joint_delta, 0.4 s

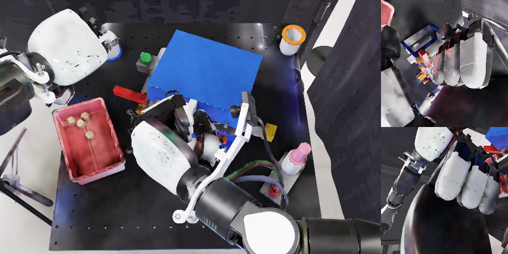R joints -20 -66 26 -99 -36 -43, 401 -13 187, 64 -16 -75, -30 -95 -5, 10, tips 33 87 68, 33 51 73, 25 75 6, 39 75 -6, 52 74 -22. L joints 15 -48 55 -8 0 101, 501 167 162, 24 -12 -96, 76 -60 27, 66, tips 21 -113 72, 19 -23 75, 23 -72 9, 39 -70 -3, 56 -67 -12. Camera 149 -8 721, 40 -1 -92, 0 -100 1

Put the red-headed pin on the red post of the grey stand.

R685542552878559208490t500500500i500500500 L564459562791400315506t500501500i500499500
